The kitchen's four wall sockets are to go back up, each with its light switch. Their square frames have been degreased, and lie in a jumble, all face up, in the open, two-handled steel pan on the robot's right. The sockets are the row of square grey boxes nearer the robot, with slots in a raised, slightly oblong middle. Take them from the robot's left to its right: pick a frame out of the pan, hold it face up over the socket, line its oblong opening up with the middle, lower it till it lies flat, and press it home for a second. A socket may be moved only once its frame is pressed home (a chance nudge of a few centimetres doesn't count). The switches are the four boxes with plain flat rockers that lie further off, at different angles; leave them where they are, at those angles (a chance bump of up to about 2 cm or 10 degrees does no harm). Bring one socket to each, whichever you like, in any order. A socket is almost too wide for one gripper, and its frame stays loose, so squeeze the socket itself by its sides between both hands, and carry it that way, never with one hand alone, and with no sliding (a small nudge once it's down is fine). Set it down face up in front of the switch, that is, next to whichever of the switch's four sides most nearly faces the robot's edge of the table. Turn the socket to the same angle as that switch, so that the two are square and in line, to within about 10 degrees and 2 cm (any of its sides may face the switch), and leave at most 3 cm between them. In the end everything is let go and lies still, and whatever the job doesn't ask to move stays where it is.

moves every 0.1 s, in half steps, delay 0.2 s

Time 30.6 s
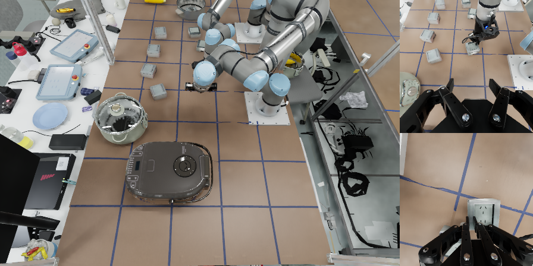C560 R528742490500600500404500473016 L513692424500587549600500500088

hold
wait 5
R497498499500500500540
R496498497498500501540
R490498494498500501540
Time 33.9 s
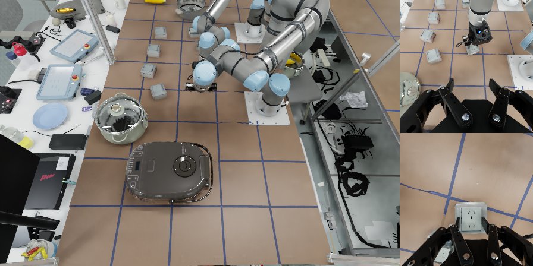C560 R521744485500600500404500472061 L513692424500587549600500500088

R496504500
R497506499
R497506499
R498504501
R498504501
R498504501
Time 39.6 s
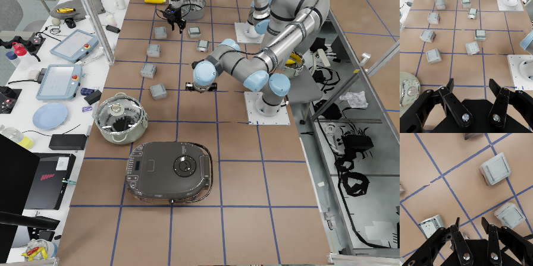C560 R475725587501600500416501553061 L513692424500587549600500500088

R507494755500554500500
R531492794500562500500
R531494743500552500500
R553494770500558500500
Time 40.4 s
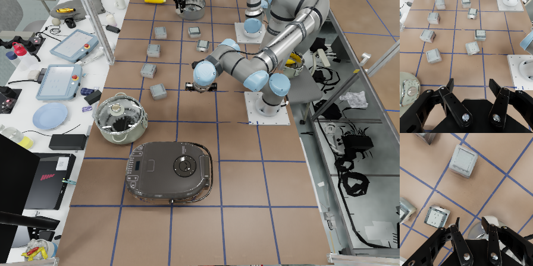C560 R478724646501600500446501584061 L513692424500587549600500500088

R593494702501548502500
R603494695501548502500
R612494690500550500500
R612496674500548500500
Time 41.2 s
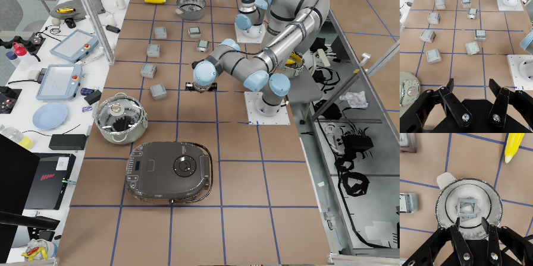C560 R501722693500600500483500599061 L513692424500587549600500500088

R516500519
R507500510
R503500505
hold
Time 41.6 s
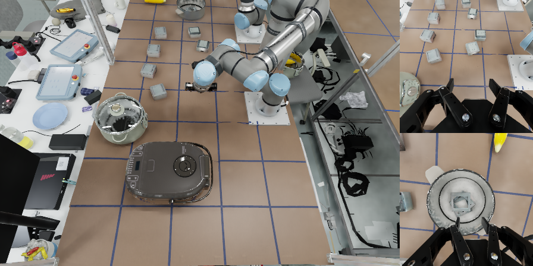C560 R505722699500600500489500599061 L513692424500587549600500500088

hold
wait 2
R487542500
R468620498
R462660494
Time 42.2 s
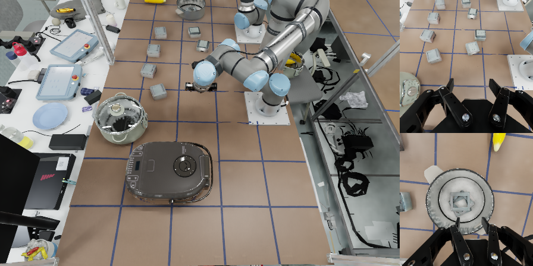C560 R506722699500600500490500599061 L513692424500587549600500500088

R465644493
R479604493
R488560493
R495532494
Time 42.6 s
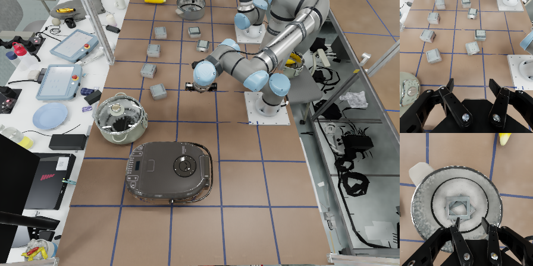C560 R502737700500600500490500600061 L513692424500587549600500500088

R498516496
R498508496
R499504498
hold
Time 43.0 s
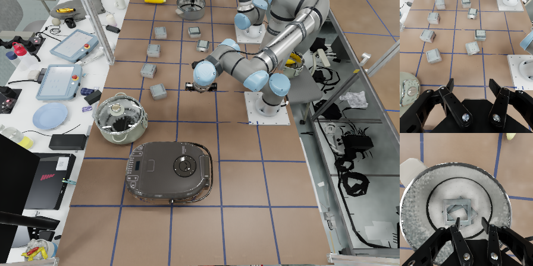C560 R501742699500600500490500599061 L513692424500587549600500500088

hold
hold
hold
R500502500500500500462
R500506500500500500462
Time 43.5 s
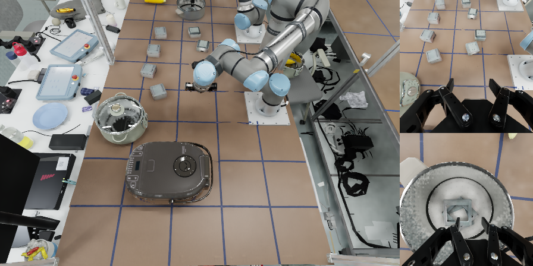C560 R501743699500600500490500599061 L513692424500587549600500500088

R500510500501500502462
R500512500
R500514500500500500472
R500514500500500500488
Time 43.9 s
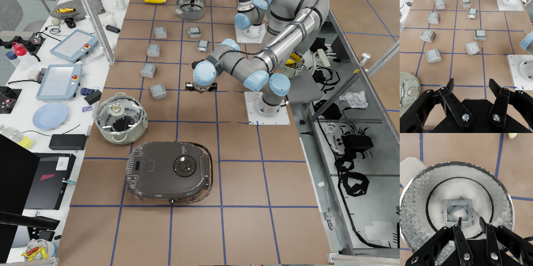C560 R501743699500600500490500599043 L513692424500587549600500500088

R500512500
R500512500
R500510500
R500510500
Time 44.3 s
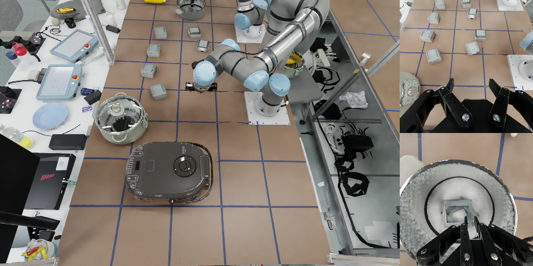C560 R501745699500600500490500599023 L513692424500587549600500500088

R500510500
R500510500
R500510500
R500510500
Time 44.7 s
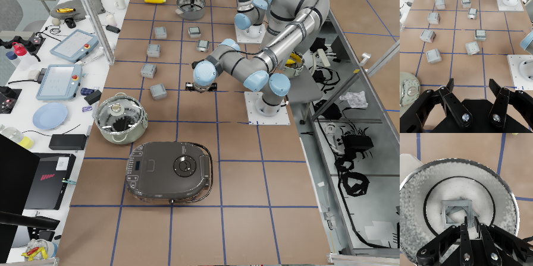C560 R500746699500600500490500599023 L513692424500587549600500500088

R500508500
R500508500
R502508499
R502510499
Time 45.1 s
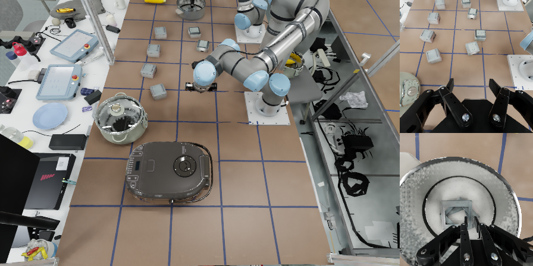C560 R500747699500600500490500599023 L513692424500587549600500500088

R502508499
R500506500
hold
hold
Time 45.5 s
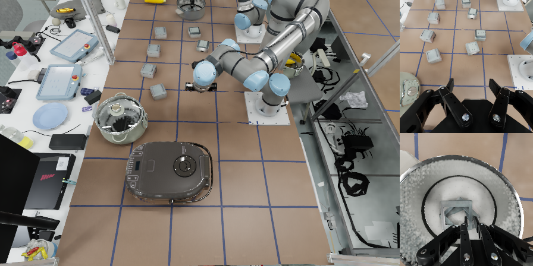C560 R501748699500600500490500599023 L513692424500587549600500500088

hold
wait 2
R500500500500500500477
R500500500500500500477
R500500500500500500477
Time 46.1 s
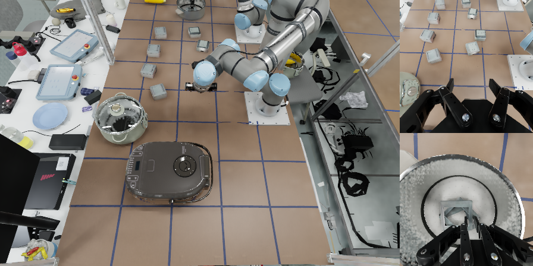C560 R500748699500600500490500599023 L513692424500587549600500500088

hold
R500490500500500500486
R500480500500500500491
R502456499500500500491
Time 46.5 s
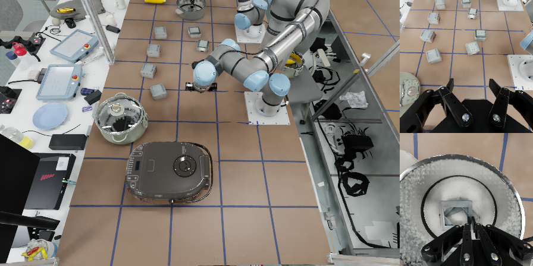C560 R500748699500600500490500599009 L513692424500587549600500500088

R500434500500500500491
R501408493
R503388487500498500491
R506378471501496502491
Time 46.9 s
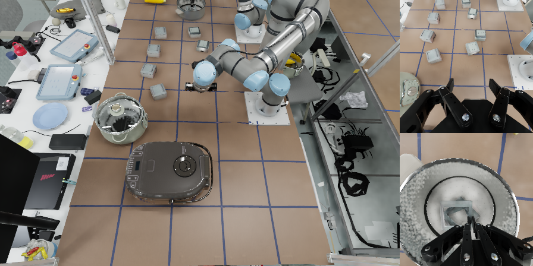C560 R501744698500600500490500599009 L513692424500587549600500500088

R507374454
R508380436501494502491
R510388421
R508416436
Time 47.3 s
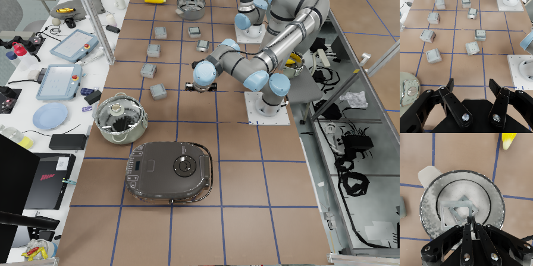C560 R501731695500600500489500599009 L513692424500587549600500500088

R506444453
R504466471
R502482486
R501490493
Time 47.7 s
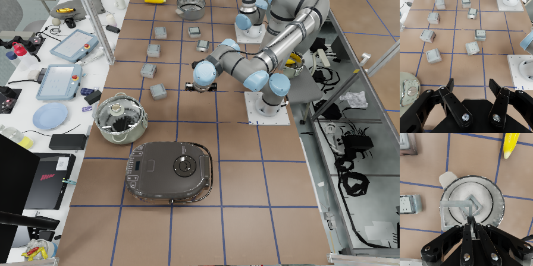C560 R502720688500600500487500599009 L513692424500587549600500500088

R501494497
hold
hold
hold
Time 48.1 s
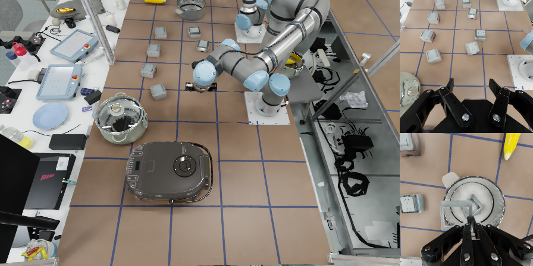C560 R502719686500600500487500599009 L513692424500587549600500500088

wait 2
R495502494500496500491
R483504470500490500491
R463510434500482500491
R442514386500470500491
R423520335499458498491
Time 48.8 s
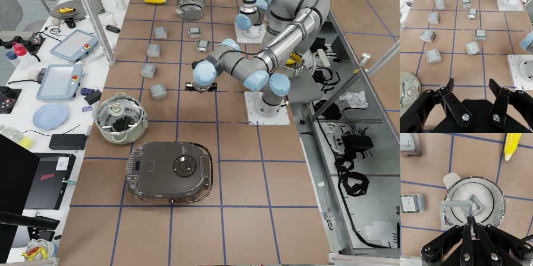C560 R502718685500600500486500599009 L513692424500587549600500500088

R414524284499446498491
R413530233499436498491
R435524282500448500491
R445526248500440500491
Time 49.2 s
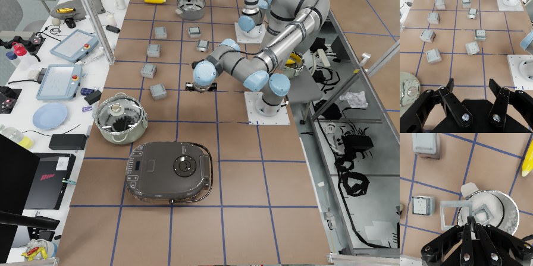C560 R493720667500600500470500595009 L513692424500587549600500500088

R461530216500434500491
R473524268500446500491
R491528228500438500491
R499520298500454500491
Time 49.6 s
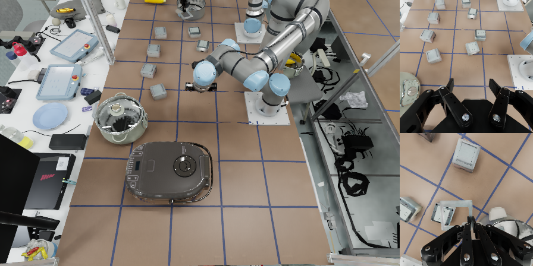C560 R486723637500600500447500585009 L513692424500587549600500500088

R519524252500444500491
R543528211500434500491
R540524260500446500491
R567528229500438500491
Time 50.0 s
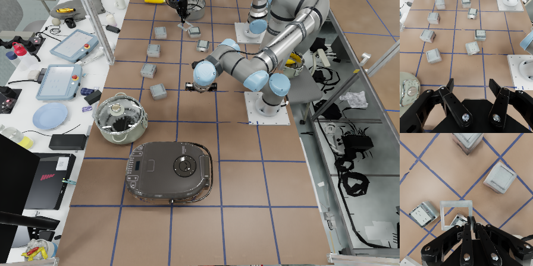C560 R485726608500600499429501571009 L513692424500587549600500500088

R556520301500454500491
R583524270500446500491
R611526249500438500491
R596522297502450499491
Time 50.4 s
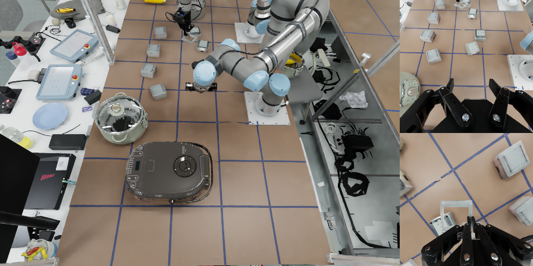C560 R492729577500600499415501552009 L513692424500587549600500500088

R619524285503446501491
R635524289501446502491
R649524291501444502491
R620520341500456500491
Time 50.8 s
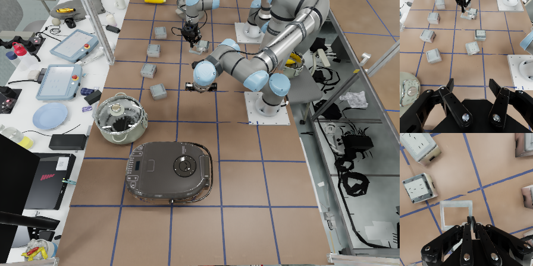C560 R504731550501600500405501531009 L513692424500587549600500500088

R616518360500460500491
R601514388500466500491
R580512414500474500491
R556508441500482500491
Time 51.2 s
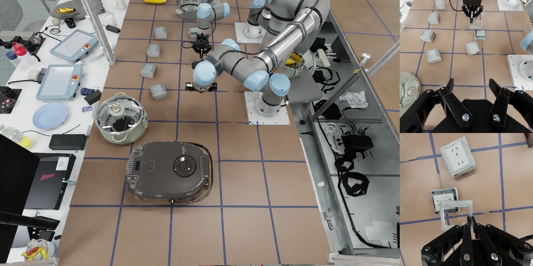C560 R519734529500600500401500512009 L513692424500587549600500500088

R534506465500490500491
R518504482
R509504491
R505504496
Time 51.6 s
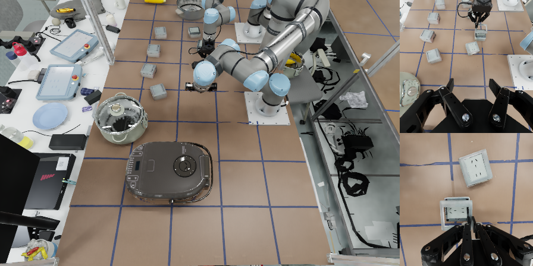C560 R527735521500600500400500503009 L513692424500587549600500500088

R501504497
hold
hold
hold
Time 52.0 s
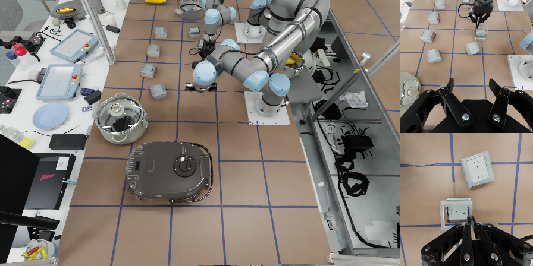C560 R528735520500600500400500503009 L513692424500587549600500500088

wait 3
R500504500
R500510500
R501514502
R501518502
R502520504
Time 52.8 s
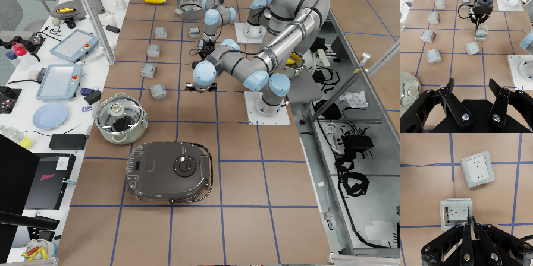C560 R528736520500600500400500503009 L513692424500587549600500500088

R502520504
R501518502
R501516502
R501516502
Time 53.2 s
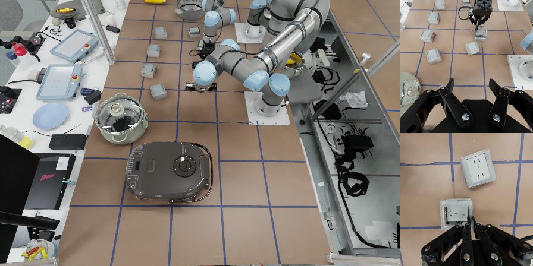C560 R528738520500600499400500503009 L513692424500587549600500500088

R501514502
R502512504
R502512504
R502510504
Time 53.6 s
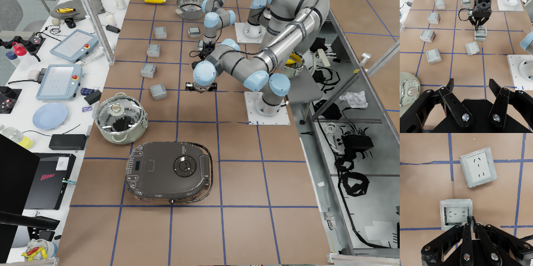C560 R528739520500600499400500503009 L513692424500587549600500500088

R502510504
R501510502
R501510502
R501510502
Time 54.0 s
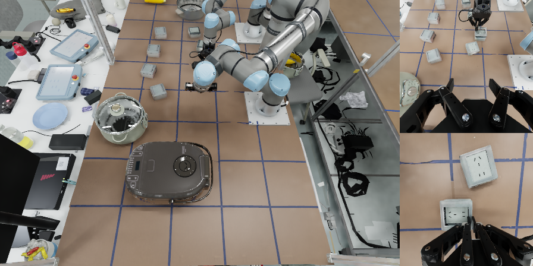C560 R528740520500600499400500503009 L513692424500587549600500500088

R501510502
R502510504
R502510504
R502510504
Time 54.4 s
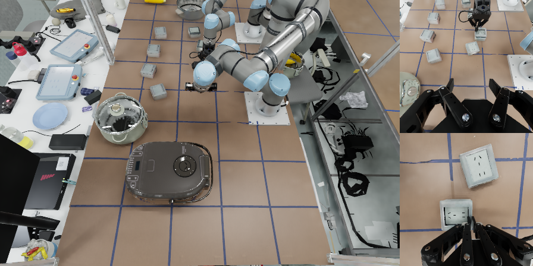C560 R528741520500600499400500503009 L513692424500587549600500500088

R501510502
R501508502
R501506502
R501504502
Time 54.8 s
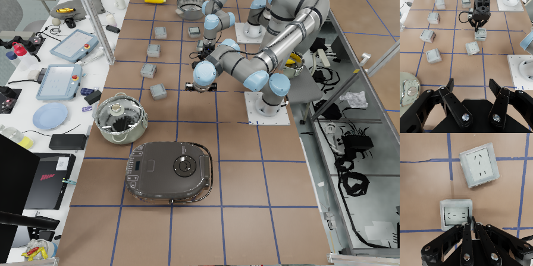C560 R528742520500600499400500503009 L513692424500587549600500500088

R504502503
R504502503
hold
hold
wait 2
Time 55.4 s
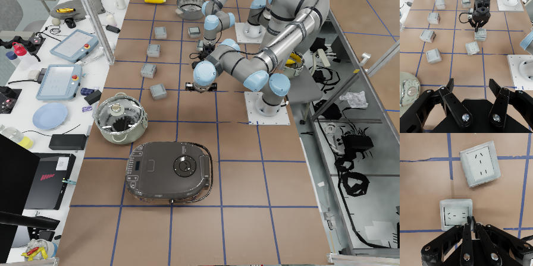C560 R528743520500600500400500503009 L513692424500587549600500500088

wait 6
R499500498500500500540
R501500497500500500540
R509500496500500500540
R517500494500500500540
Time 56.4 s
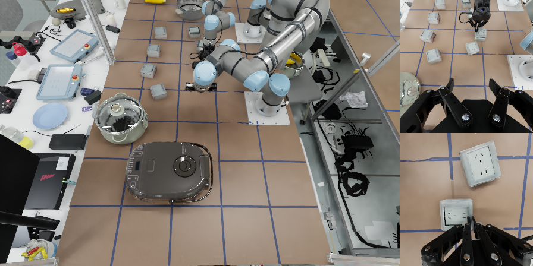C560 R528743520500600500400500503009 L513692424500587549600500500088

R518500496500500500540
R522500496502500499540
R524502495502500499525
R524502495502500499523
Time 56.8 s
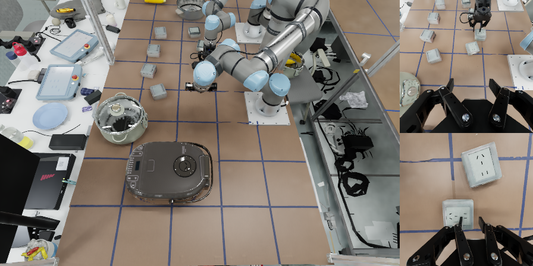C560 R529743520500600500400500503048 L513692424500587549600500500088

R524504495500500500519
R524504495500500500508
R522504496
R521502497
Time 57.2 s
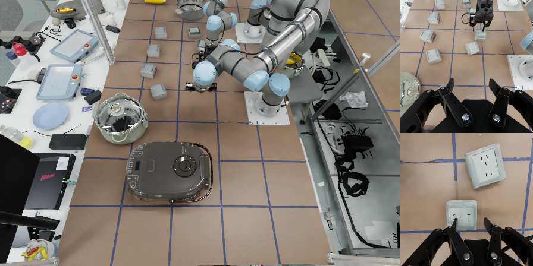C560 R532743519500600500400500503072 L513692424500587549600500500088

R519504497
R516504497
R514506497
R513506498
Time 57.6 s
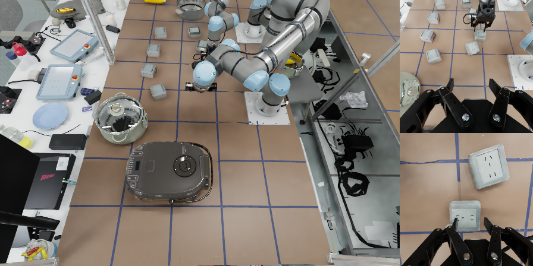C560 R534743518500600500400500503072 L513692424500587549600500500088

R513506498
R511506499
R511506499
R511506499
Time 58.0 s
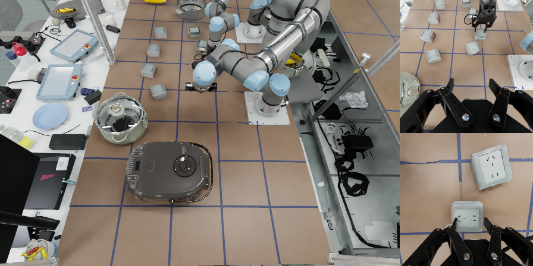C560 R535743518500600500400500503072 L513692424500587549600500500088

R510506497
R510506497
R508506498
R509506500
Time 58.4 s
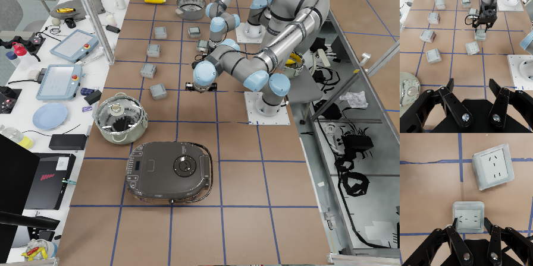C560 R536744518500600500400500503072 L513692424500587549600500500088

R507506501
R507508501
R504508500
R504508500
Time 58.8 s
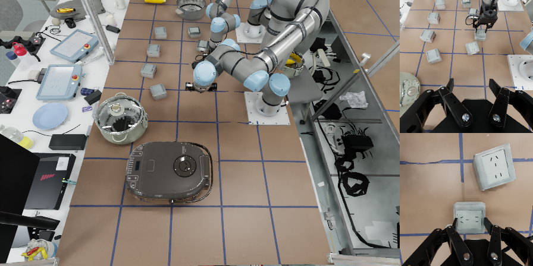C560 R537744518500600500400500503072 L513692424500587549600500500088

R503510501
R503510501
R503508501
R503508501
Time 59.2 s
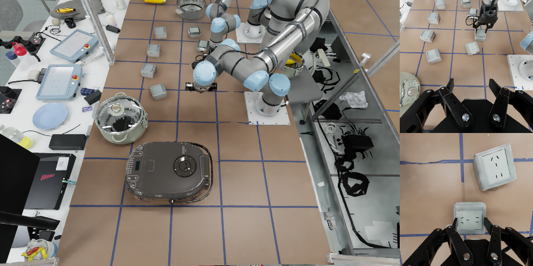C560 R537745517500600500400500503072 L513692424500587549600500500088

R503506501
R503504501
R503504501
hold
